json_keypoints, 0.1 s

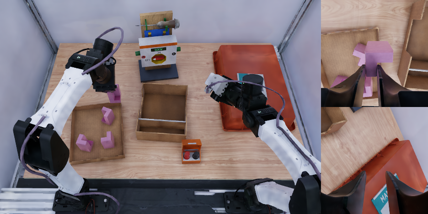R 369 -201 200, 79 45 -41, 60 -47 64, 31. L 365 216 192, 50 1 -87, 4 -100 1, 17. Camera -164 10 947, 51 2 -86, 1 -100 -1
{"right": {"points": [274.0, -254.9, 250.0, 353.5, -188.8, 183.9, 384.4, -213.1, 216.7]}, "left": {"points": [305.1, 214.2, 296.7, 365.3, 197.0, 192.7, 363.8, 234.0, 192.3]}}

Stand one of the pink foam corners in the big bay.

{"right": {"points": [274.0, -254.9, 250.0, 353.4, -188.7, 183.8, 384.5, -213.1, 216.8]}, "left": {"points": [321.6, 173.8, 299.0, 381.2, 165.0, 194.7, 380.7, 185.0, 194.7]}}
